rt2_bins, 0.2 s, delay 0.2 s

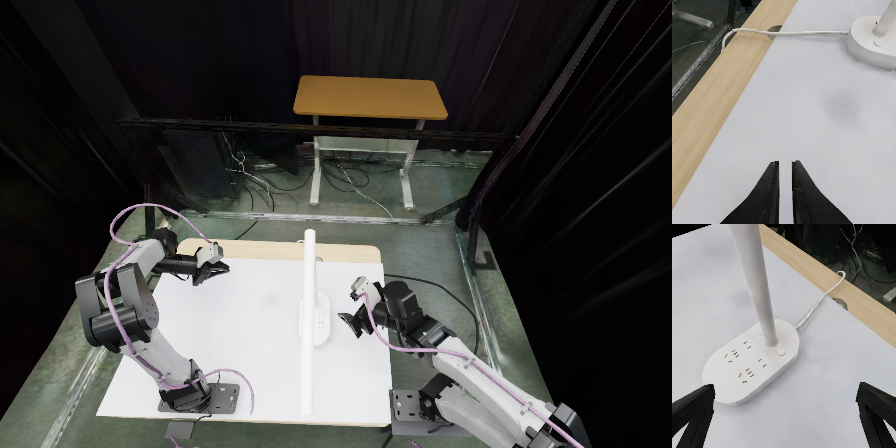R 221 -90 168, 48 68 -55, 81 -59 -3, 90. L 338 311 122, 27 -72 -64, -93 -37 3, 7. Camera -87 -34 904, 62 0 -78, 3 -100 3

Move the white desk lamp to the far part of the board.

0 127 132 126 129 127 131 0 129 127 125 127 126 123 235
